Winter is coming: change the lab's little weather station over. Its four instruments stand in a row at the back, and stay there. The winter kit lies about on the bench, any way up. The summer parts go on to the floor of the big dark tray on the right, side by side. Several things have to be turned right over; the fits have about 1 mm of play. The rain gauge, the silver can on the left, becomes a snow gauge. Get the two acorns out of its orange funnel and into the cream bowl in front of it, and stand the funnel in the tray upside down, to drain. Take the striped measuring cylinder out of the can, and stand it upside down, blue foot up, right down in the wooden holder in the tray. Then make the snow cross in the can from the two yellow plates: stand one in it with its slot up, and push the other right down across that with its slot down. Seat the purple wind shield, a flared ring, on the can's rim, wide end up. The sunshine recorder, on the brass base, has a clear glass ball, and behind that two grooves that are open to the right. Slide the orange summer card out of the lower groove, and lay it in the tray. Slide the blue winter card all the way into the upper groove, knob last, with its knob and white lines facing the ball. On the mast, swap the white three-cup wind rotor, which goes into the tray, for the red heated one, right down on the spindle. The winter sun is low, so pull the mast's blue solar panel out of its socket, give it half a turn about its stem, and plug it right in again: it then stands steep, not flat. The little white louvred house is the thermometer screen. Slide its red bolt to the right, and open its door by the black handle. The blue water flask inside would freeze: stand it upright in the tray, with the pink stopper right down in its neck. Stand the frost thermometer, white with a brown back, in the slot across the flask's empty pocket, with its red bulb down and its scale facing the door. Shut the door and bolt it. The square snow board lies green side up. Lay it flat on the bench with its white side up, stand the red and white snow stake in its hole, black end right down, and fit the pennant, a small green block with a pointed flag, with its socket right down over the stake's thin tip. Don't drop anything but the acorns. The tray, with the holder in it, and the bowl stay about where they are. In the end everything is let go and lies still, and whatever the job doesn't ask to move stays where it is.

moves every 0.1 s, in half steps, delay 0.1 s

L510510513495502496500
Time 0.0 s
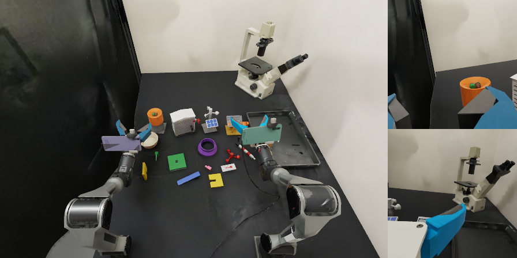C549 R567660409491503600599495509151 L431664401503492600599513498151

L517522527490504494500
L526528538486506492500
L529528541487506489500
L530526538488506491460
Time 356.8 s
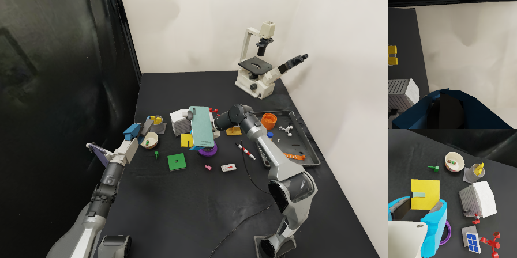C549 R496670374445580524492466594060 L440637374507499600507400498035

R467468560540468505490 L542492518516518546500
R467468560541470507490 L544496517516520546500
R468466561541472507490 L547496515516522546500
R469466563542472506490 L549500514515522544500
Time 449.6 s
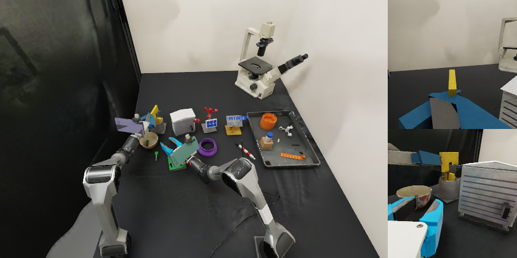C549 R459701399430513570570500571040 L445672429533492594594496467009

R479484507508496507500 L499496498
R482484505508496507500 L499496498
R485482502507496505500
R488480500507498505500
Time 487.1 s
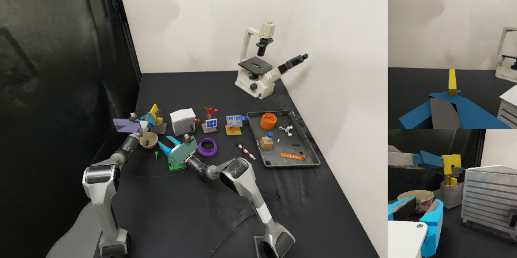C549 R456699400427508568569500573040 L443671430532490594593485467009

L510510494
L510508494
L510508494
L510508494
L510508494
L510508494
L509508495
L507506496
L503502498
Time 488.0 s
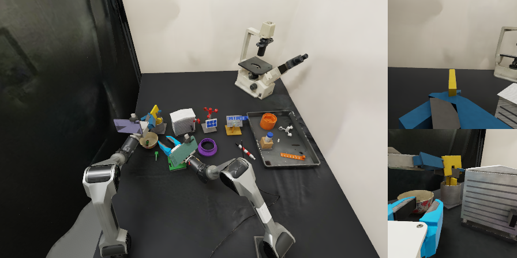C549 R456699400427508568569500573040 L444672429533490594593485465009

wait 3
L500502500498500497492
L500502500496500493492
L500504500494498494492
L502504499494498494492
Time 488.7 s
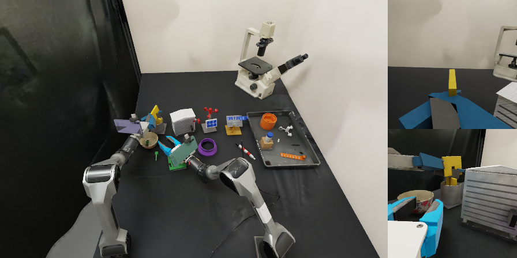C549 R456699400427508568569500573040 L445672429534490594592485465009

L500502500495498496492
hold
L500494500
L500494500
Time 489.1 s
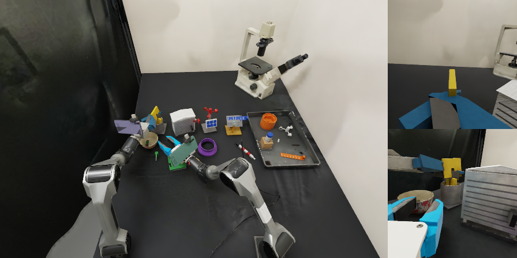C549 R456699400427508568569500573040 L445674429534492594592483466009

L501498502
L501500502
L501502502
L501506502
L501508502
L503510501
L503510501
L503510501
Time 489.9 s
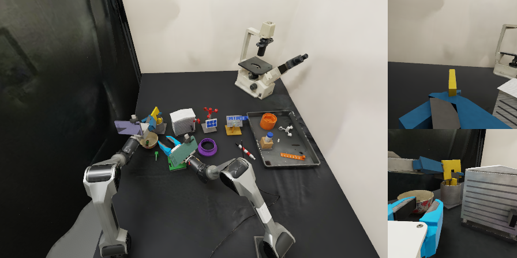C549 R456699400427508568569500573040 L445675429533492594592482466009

L503510501
L503510501
L503510501
L503510501
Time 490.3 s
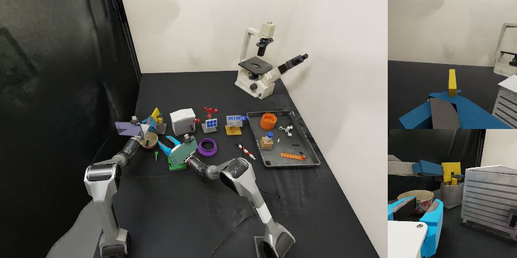C549 R456699400427508568569500573040 L445677429533492594592482466009

L503508501
L501508502
L501506502
L501506502
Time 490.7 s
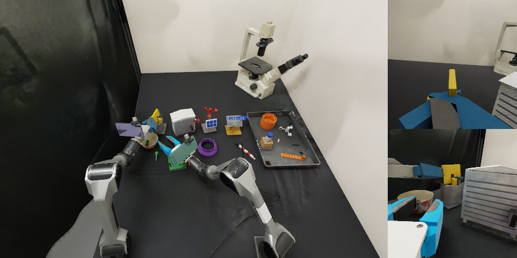C549 R456699400427508568569500573040 L445679428533492594592482466009

L501504502
hold
L500502500
L501502497
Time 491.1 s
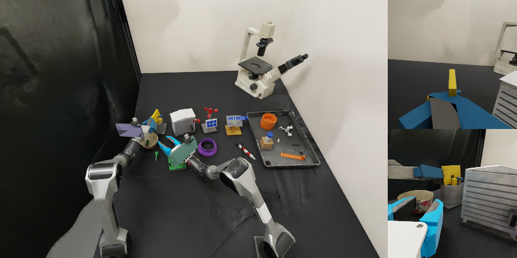C549 R456699400427508568569500573040 L445679429533492594592482466009

L500502496
L500504496
L499506494
L497506495
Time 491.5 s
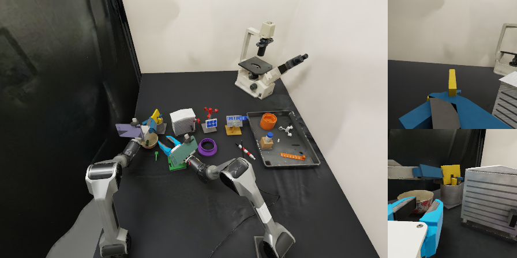C549 R456699400427508568569500573040 L445679428533491594592482466009

L497506495
L496508497
L498510501494500501492
L497512504489500501492
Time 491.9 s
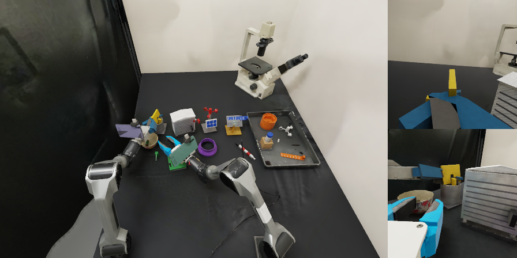C549 R456699400427508568569500573040 L445679428533490594592482465009

L498512505488500502492
L499514507486498503492
L499516507487498505492
L499520507489498504492
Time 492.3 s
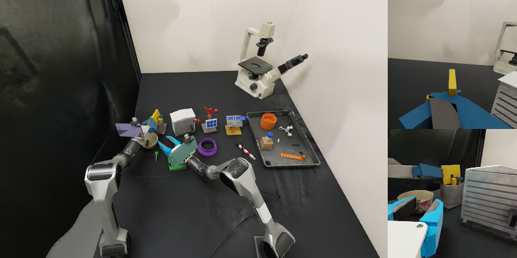C549 R456699400427508568569500573040 L445679428533493594592482466009

L501522506490500503492
L503526505490500503492
L503528505488500502492
L503530505488500502492
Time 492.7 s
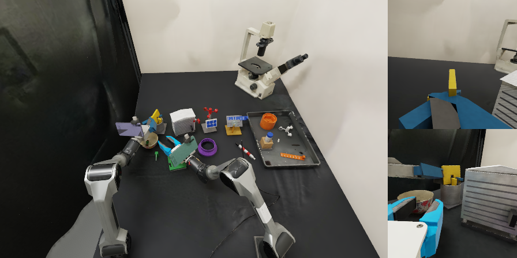C549 R456699400427508568569500573040 L445679429533495594593482467009

L502530503489500501492
L503528501490500503492
L503528501490500503492
L503528501490500503492
L503528501490500503492
L503528501490500503492
L503528501490500503492
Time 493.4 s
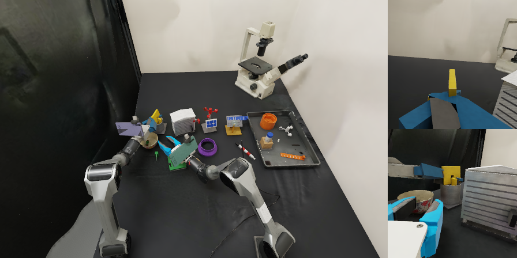C549 R456699400427508568569500573040 L444680429533496594593482467009

L503526501492500502492
L503524501492500502492
L500522500492500502492
L500522500494500501492
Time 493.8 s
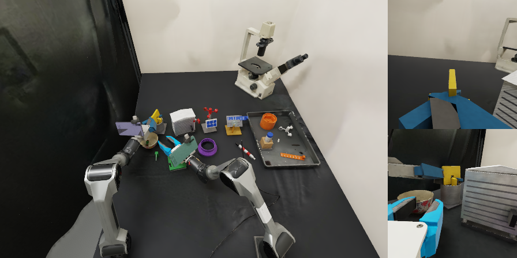C549 R456699400427508568569500573040 L444680429533496594593482467009

L500522500494500501492
L500522500494500501492
L500522500494500501492
L502522499494500501492
L502524499494500501492
L500522500494500501492
L500522500494500501492
L500514500
L500506500497500499492
L500498500
L502492499502500499492
